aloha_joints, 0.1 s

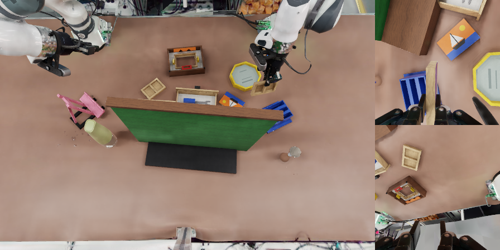R joints 12 -16 -3 -128 27 84 33, 309 -341 356, -53 38 -76, -48 -87 -11, 31. L joints -24 -25 -5 -160 9 148 41, 378 354 206, 25 1 -97, -94 -22 -24, 14. Camera 870 30 1042, -34 -1 -94, 0 100 -2
[-0.412, -0.430, -0.090, -2.792, 0.156, 2.591, 0.721, 0.16, 0.216, -0.286, -0.055, -2.237, 0.476, 1.459, 0.568, 0.36]

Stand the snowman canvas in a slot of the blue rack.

[-0.406, -0.302, 0.005, -2.676, 0.097, 2.509, 0.774, 0.00, 0.218, -0.289, -0.061, -2.238, 0.485, 1.460, 0.523, 0.36]
